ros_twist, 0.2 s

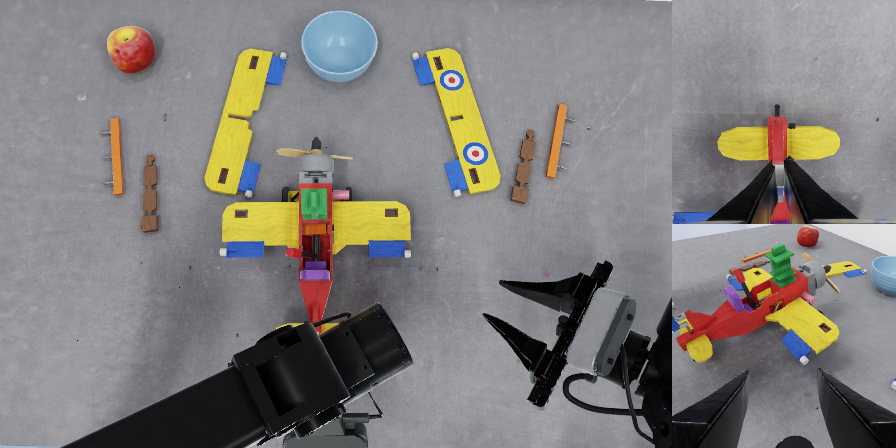R 261 -196 165, 50 78 -37, 84 -54 0, 42. L 202 18 116, 19 2 -98, -2 100 1, 6. Camera 145 -8 766, 32 0 -95, 1 -100 0

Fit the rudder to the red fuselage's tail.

right_twist: {linear: {x: 0.000, y: 0.000, z: 0.000}, angular: {x: 0.00, y: 0.00, z: 0.00}}
right_gripper: {position: 0.042}
left_twist: {linear: {x: -0.001, y: 0.001, z: -0.002}, angular: {x: 0.00, y: 0.00, z: 0.00}}
left_gripper: {position: 0.000}
